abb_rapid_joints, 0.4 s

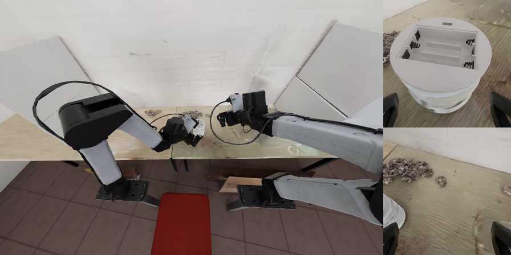R joints 20 70 37 -4 -3 -2, 338 -166 151, 73 33 -60, 41 -91 0, 98. L joints -45 106 33 43 0 0, 304 -3 45, 61 -61 -50, -71 -70 0, 98. Camera -87 -13 569, 63 4 -78, 4 -100 -2
T_ROB_R: MoveAbsJ [20.2,70.4,37.5,-4.1,-3.1,-2.4], vmax, fine, tool0;
T_ROB_R: g_MoveTo 97.6;
T_ROB_L: MoveAbsJ [-44.8,105.8,32.6,43.0,0.3,0.2], vmax, fine, tool0;
T_ROB_L: g_MoveTo 98.2;

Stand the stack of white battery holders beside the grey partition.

T_ROB_R: g_MoveTo 98.2;
T_ROB_L: MoveAbsJ [-44.9,121.1,33.9,64.0,-0.2,0.0], vmax, fine, tool0;
